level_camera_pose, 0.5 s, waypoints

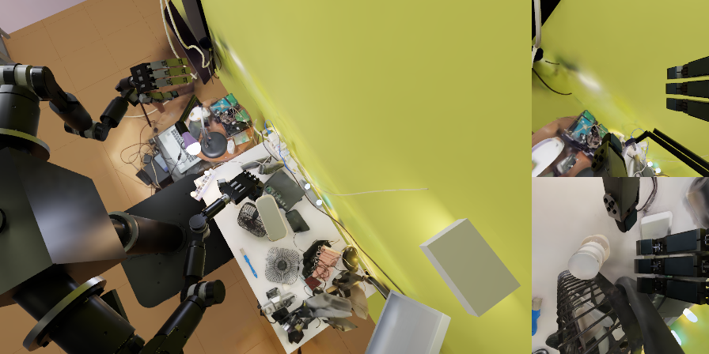R -116 1238 241, 5 92 -40, -99 -2 -17, 28, tips -111 -68 129, -100 -100 128, -75 -118 129, -53 -137 121. L -386 982 670, 65 63 42, 54 -78 33, 114, tips -112 41 144, -161 174 130, -136 197 129, -109 216 121. Camera 1278, 0 97 26, 100 0 0
R471809310505592460401498483028t500500500i500500500m500500500r500500500 L404746417565563542554422533114t500500500i500500500m500500500r500500500

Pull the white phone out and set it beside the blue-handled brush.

R477812313517589457403508479022t500499499i504505497m503505497r504505497 L404745417565563542554422532114m501499500r501499500
